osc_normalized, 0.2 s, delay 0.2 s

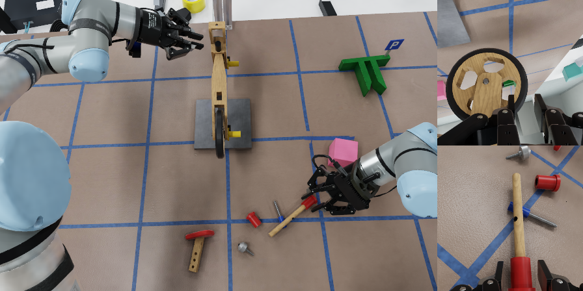R 353 -220 25, -20 62 -76, 78 57 25, 38. L 755 62 203, 15 -83 -54, 97 1 24, 25. Camera 179 -17 801, 41 4 -91, -2 -100 -6

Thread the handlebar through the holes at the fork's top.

[0.002, -0.002, 0.001, -0.001, -0.001, 0.009, 1.00, 0.000, 0.000, 0.000, 0.000, 0.000, 0.000, 0.45]
